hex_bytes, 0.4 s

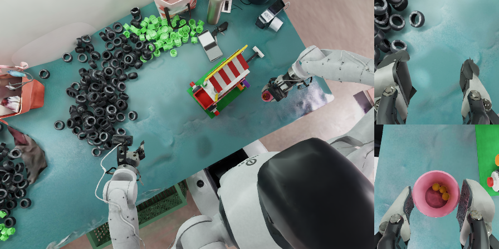R 371 1114 180, -51 73 -46, -59 9 80, 53. L -220 1007 -36, 1 76 65, 100 0 -2, 56. Camera 1265, 0 100 4, 100 0 0

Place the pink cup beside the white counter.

827A0C6285B38B1954E6480080080080080080087B
